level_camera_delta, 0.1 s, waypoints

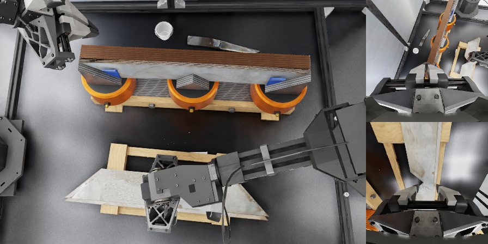R -51 759 31, -4 100 -4, -9 -4 -100, 55. L -176 542 323, 61 75 24, 28 8 -96, 0. Camera 805, -1 97 26, 100 1 0

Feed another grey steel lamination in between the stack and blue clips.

R506514501501500496501 L500501500500499500500
